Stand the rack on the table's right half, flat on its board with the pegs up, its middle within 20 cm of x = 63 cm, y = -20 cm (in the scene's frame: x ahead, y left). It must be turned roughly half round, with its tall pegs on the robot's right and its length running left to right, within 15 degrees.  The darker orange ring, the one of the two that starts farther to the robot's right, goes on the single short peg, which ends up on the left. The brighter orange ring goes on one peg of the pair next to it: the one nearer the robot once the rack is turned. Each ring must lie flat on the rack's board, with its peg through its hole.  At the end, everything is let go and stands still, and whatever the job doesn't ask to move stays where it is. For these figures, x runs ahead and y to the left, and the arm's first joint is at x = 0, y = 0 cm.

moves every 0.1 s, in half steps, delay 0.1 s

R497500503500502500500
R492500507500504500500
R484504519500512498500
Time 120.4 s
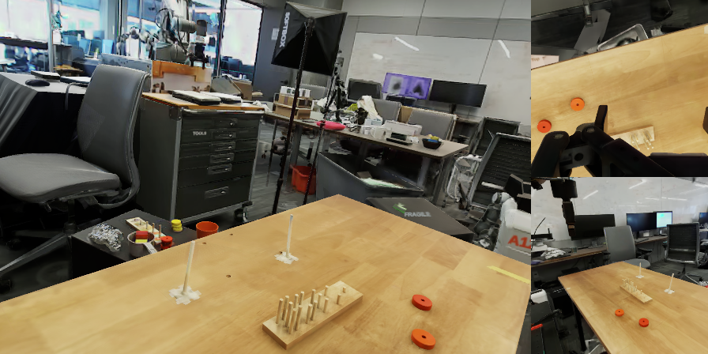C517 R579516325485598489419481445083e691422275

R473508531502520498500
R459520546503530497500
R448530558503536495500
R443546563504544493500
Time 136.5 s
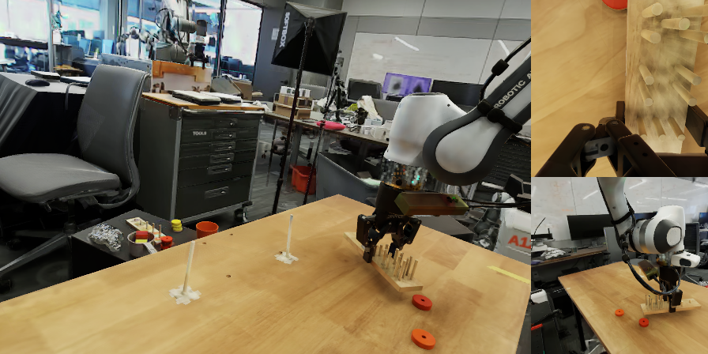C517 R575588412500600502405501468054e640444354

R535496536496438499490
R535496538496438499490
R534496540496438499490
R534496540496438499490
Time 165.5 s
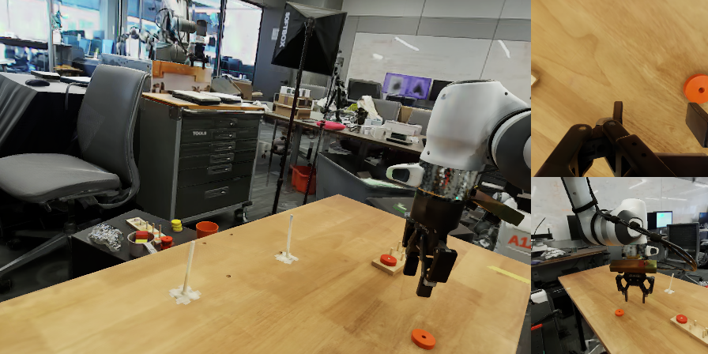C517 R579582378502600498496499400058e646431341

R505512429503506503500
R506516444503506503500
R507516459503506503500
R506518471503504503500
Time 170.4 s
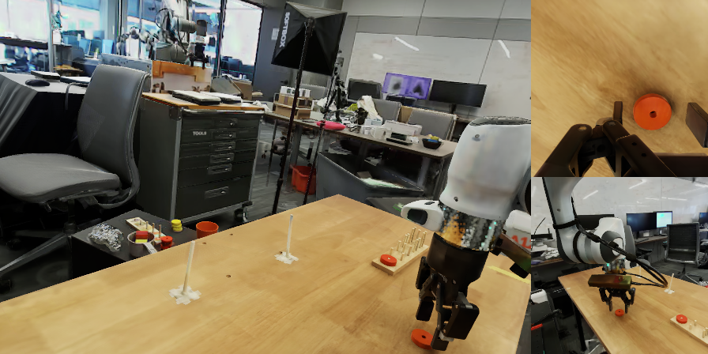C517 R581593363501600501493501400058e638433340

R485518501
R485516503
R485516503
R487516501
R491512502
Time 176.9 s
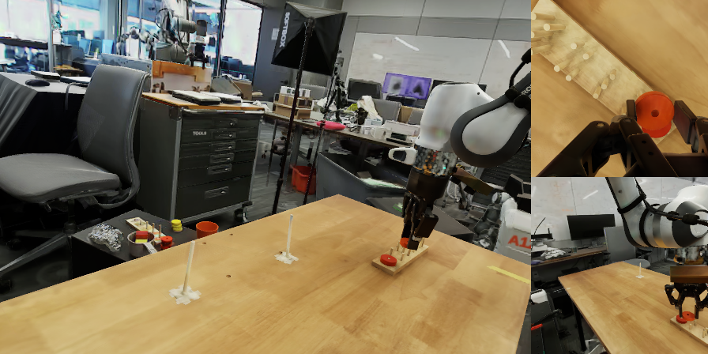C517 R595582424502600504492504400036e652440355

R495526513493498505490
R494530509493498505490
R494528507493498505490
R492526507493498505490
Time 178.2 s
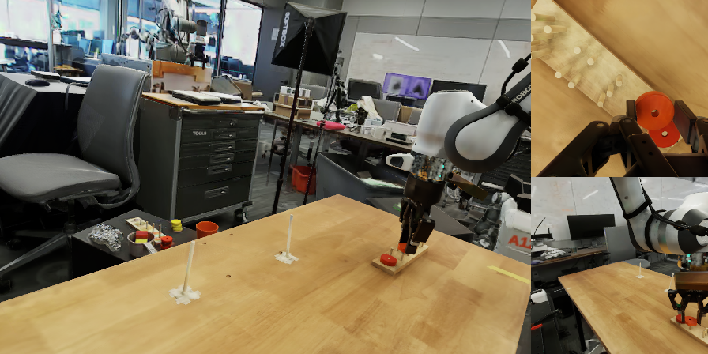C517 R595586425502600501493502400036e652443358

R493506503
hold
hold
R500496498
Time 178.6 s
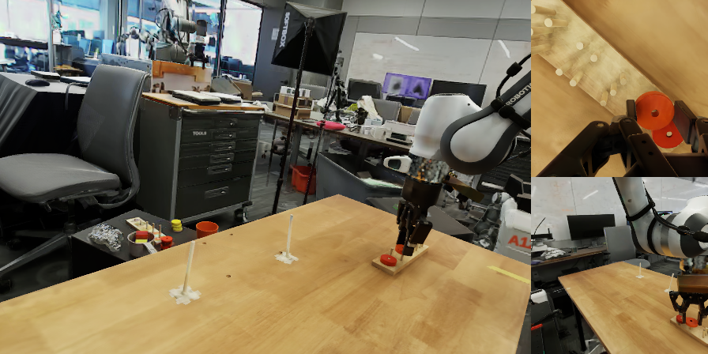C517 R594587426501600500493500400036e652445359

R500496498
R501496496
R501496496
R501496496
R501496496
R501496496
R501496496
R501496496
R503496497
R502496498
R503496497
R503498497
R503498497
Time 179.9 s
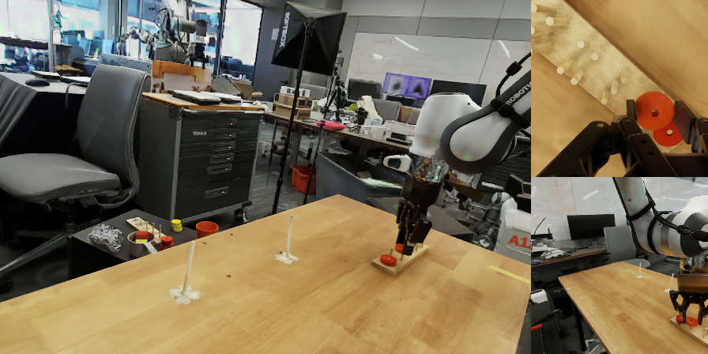C517 R594587426500600501493501400036e652445359

hold
hold
hold
hold
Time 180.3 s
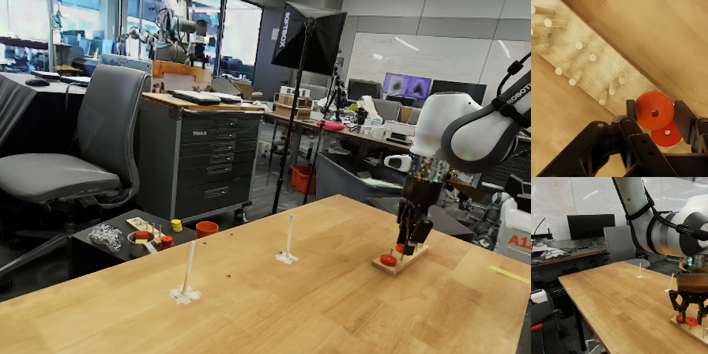C517 R594587426501600500493500400036e652444359

hold
R500502500
R502504500
R502504500
R502506500498502500490
R502506500
R504506501
R504506501
R504506501
R503506503
R503506503
R503506503
R503506503
R502506502
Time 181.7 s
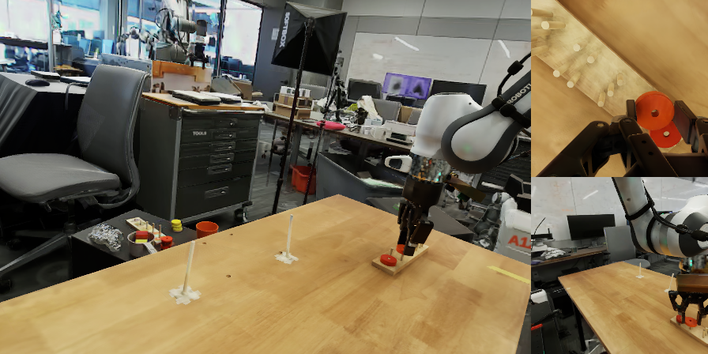C517 R595587425500600500493500400036e652444359

R500506500
R498506500
R498504502
hold
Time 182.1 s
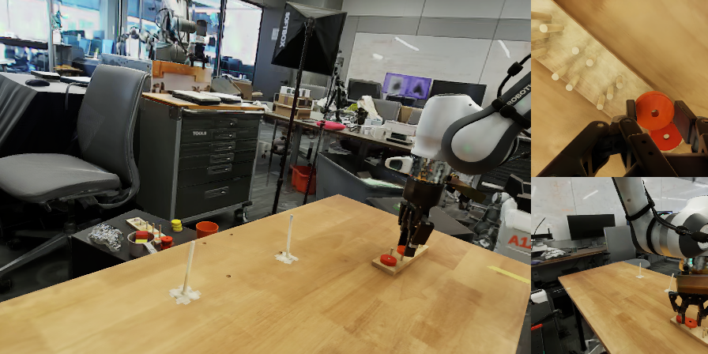C517 R595588425501600500493500400036e652445359

R497500503
R499498504
R499498504
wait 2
R498502502
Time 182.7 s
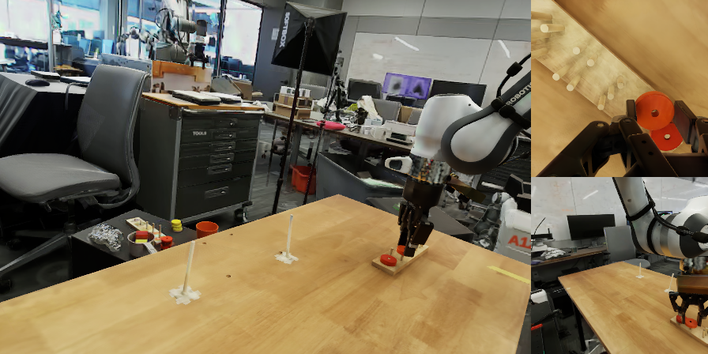C517 R595588426501600500492500400036e652445359

R498504502
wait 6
R500500498
R498502498
hold
hold
hold
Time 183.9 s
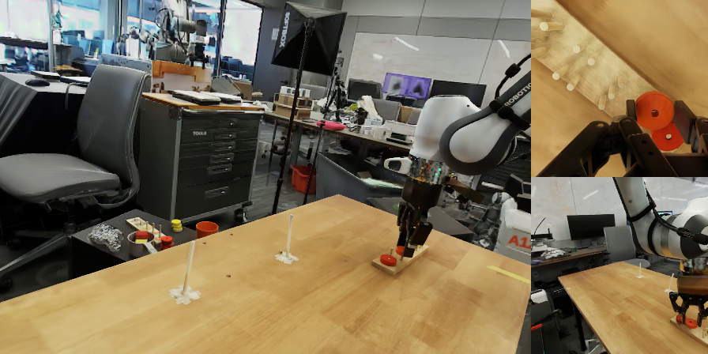C517 R595588426501600499492499400036e652445359

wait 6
R502502500
R502504500
R502504500498500500490
R502504502
hold
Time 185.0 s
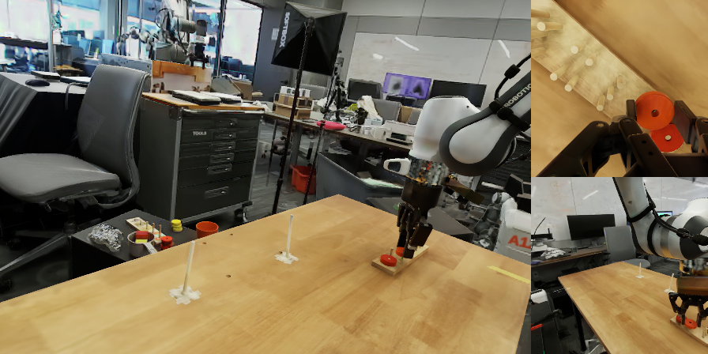C517 R595589425501600499492499400036e652446359

hold
hold
hold
hold
hold
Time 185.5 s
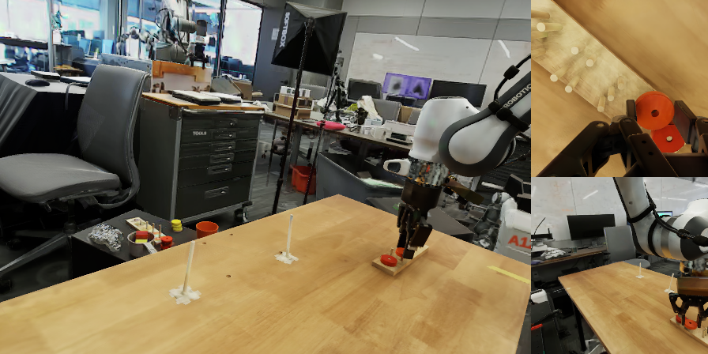C517 R595589425501600499492499400036e652446360

hold
R500502500
R500504498
R500506498
R500508498
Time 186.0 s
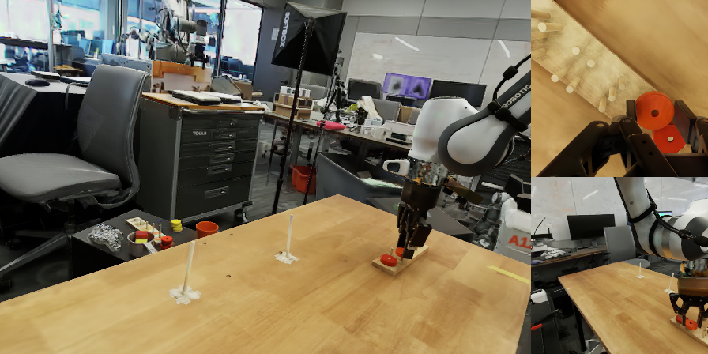C517 R595589426501600498492499400036e652446360

R500510500
R500510502498498500490
R500510502
R500510502
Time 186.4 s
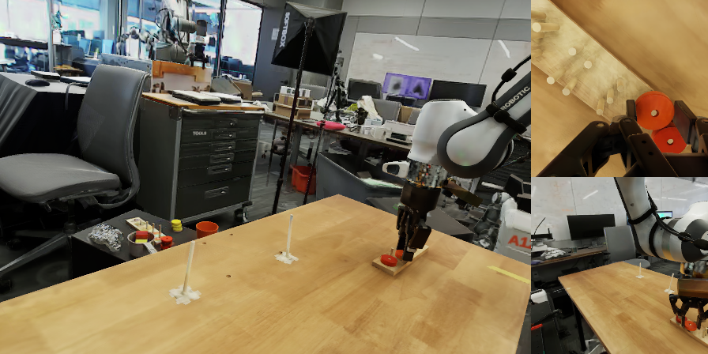C517 R595590425501600498492498400036e651447361

R500510502
R500510500
R502508502
R502506502
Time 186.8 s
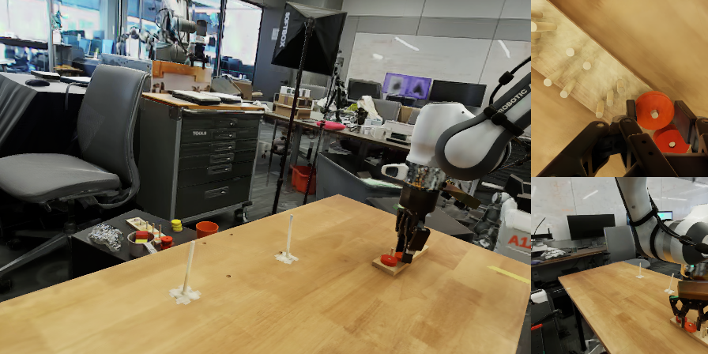C517 R595592425501600497492497400036e651448361

R502504502500498498514
R502502502500498498509
R500502502500498498510
hold
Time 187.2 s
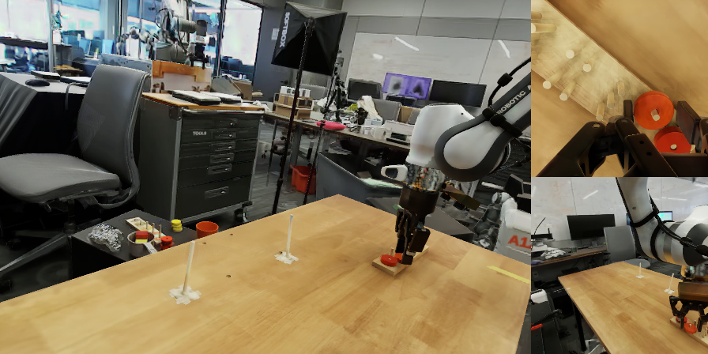C517 R595592425501600497492497400041e651449362

hold
hold
hold
hold
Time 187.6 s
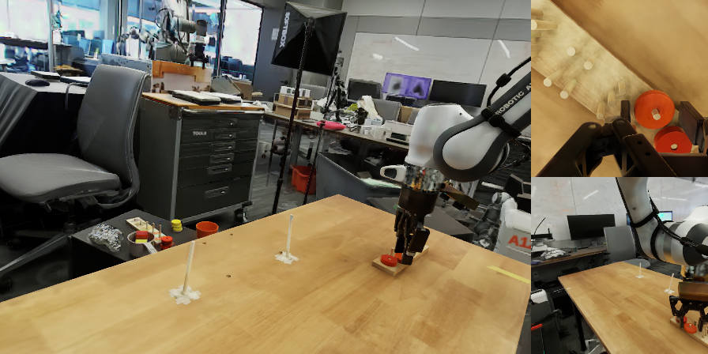C517 R595593426502600497492497400046e651449362

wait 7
R500480500
R500462500
R500418498502500500500
R501378496
R502356490502500502500
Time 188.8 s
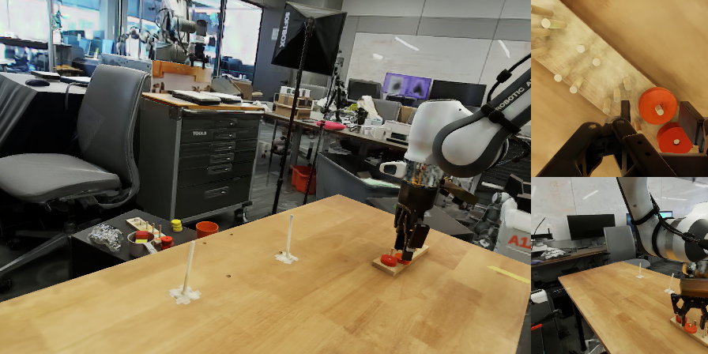C517 R594589427503600498493498400046e651447360

R505350485501502504500
R511380478501502504537
R515412470501502504537
R515450469499502504535
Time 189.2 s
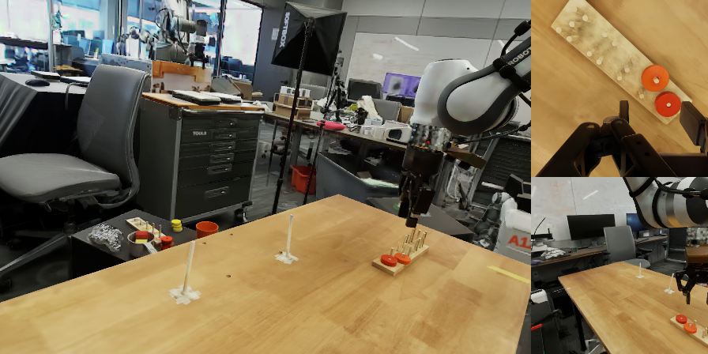C517 R593570430502600501493501400053e653438353

R513476468497502505526
R510490472497502505517
R508494475497502505508
R505492479497502505500
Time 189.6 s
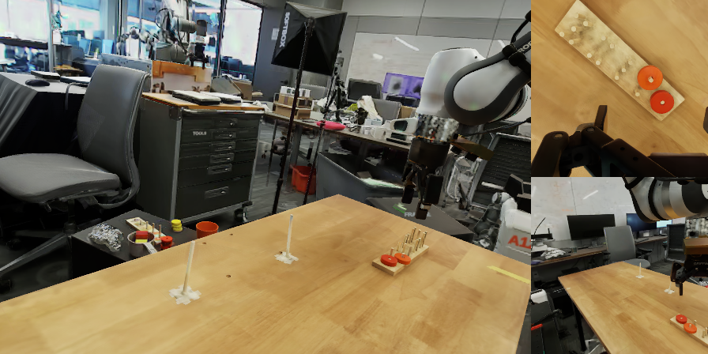C517 R594566428503600501494501400083e654435349

R502490480497502505500
R503490484
R502490490
R501494494
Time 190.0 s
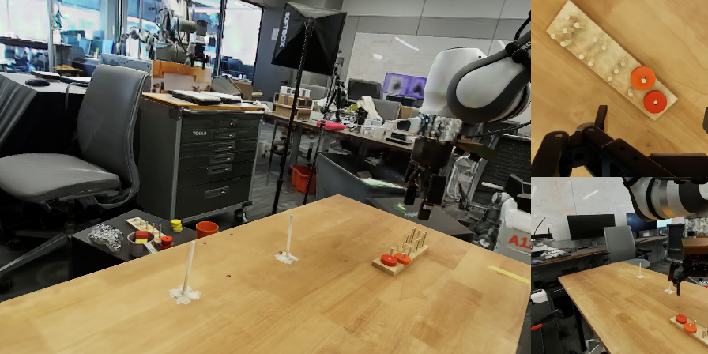C517 R595566426501600499493499400083e654434349

hold
hold
R498504502
R497504503
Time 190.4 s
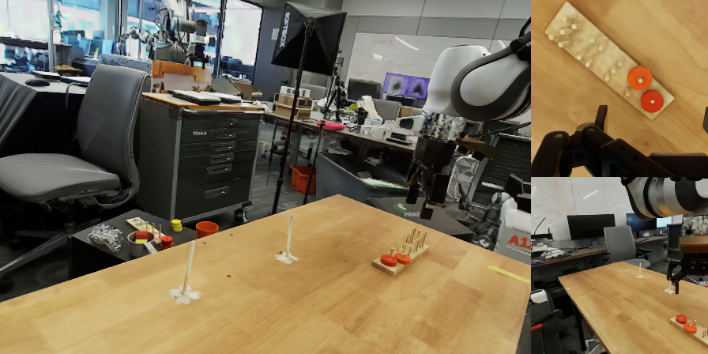C517 R595565425501600500493500400083e655433347

R499502504
R499502504
R499502504
R499502504
R497502503
R497502503
R497502503
R497502503
R497502503
R497502503
R497502503
R497502503
R498502502
R500502502
hold
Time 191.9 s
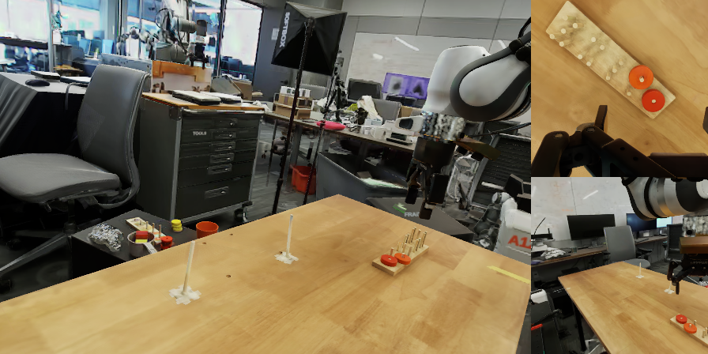C517 R595565426500600500493500400083e655433348

hold
hold
hold
hold
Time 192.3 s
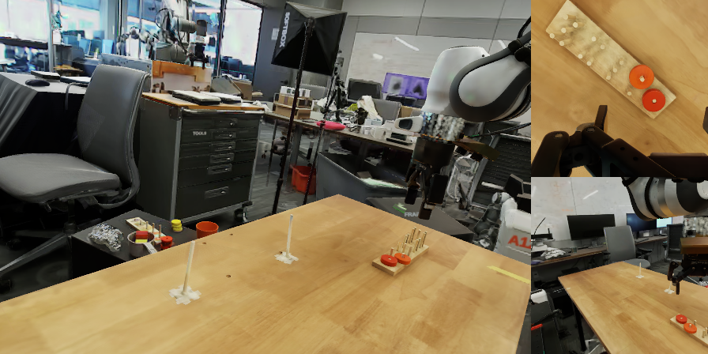C517 R595565426500600500493500400083e655434348

hold
hold
hold
hold
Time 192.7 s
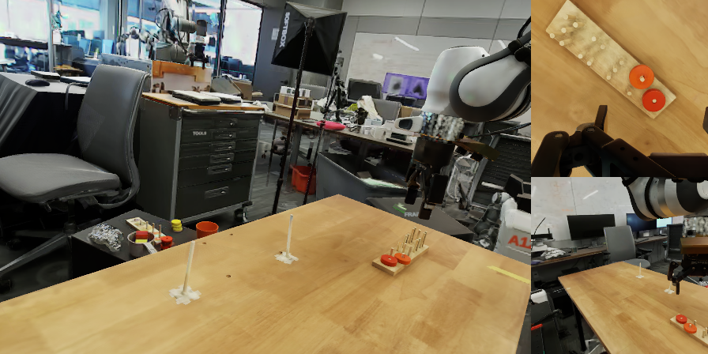C517 R595565426500600500493500400083e655434348

hold
hold
hold
hold
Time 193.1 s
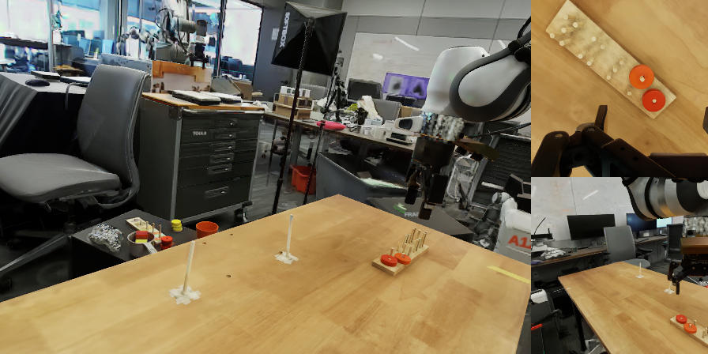C517 R595565426500600500493500400083e655434348

done
